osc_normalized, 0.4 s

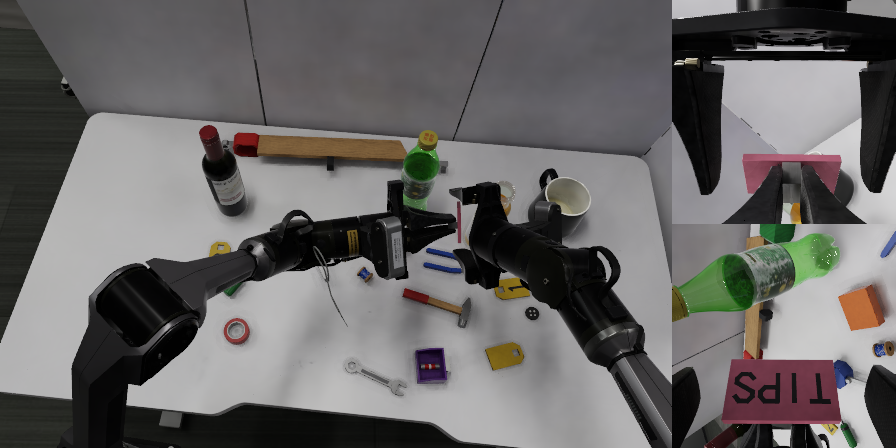R 374 -146 247, 61 38 -69, -69 -17 -71, 87. L 369 -122 246, 28 -96 -4, -68 -17 -71, 10. Camera -4 -7 938, 46 5 -89, 12 -99 0

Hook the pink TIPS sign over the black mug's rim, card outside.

[-0.004, 0.000, -0.003, 0.000, 0.003, 0.005, 0.16, 0.002, 0.001, 0.002, 0.000, 0.000, 0.000, 1.00]
